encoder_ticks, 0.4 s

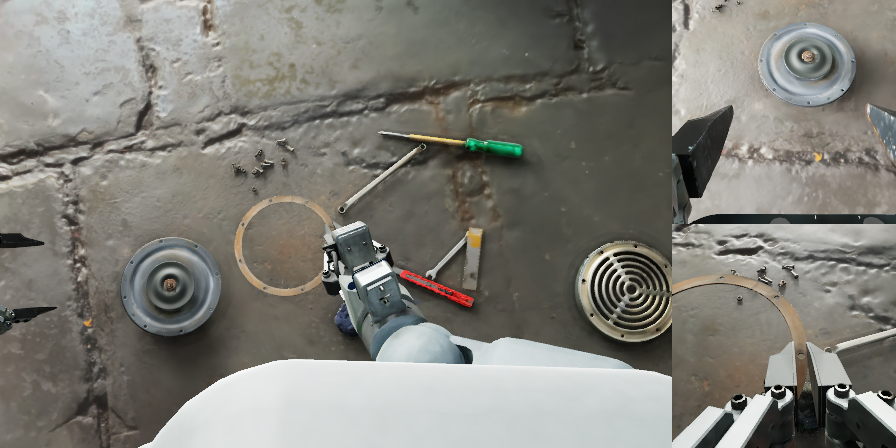R joints -46 63 -55 88 50 -2 42, 359 45 93, 68 34 -65, 45 -89 -1, 9. L joints -11 -12 112 -76 -46 -39 31, 267 395 172, 21 -66 -72, -95 -30 0, 83. Camera 97 30 1192, 24 1 -97, 4 -100 0
1520,2765,1426,3052,2612,2029,2529,9,1925,1908,3323,1188,1520,1605,2395,83

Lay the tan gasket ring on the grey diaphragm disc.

1604,2776,1373,3012,2579,1985,2362,0,1925,1908,3323,1188,1520,1605,2395,83
